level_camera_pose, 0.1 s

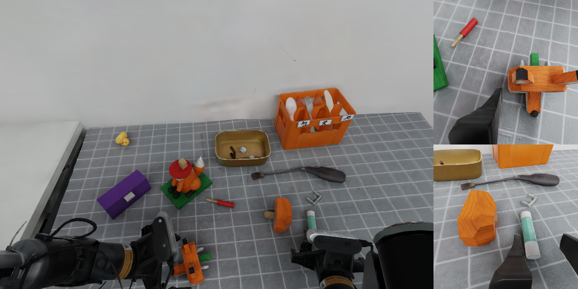R 214 572 211, 12 50 86, 99 -1 -13, 50. L -100 554 152, 57 80 18, 29 0 -96, 99. Camera 616, -3 75 66, 100 3 0
R554643303512550586599499487050 L475638288557580518529500404099

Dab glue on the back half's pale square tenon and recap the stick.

R553644303511550586599499487040 L475639288557580518529500404099
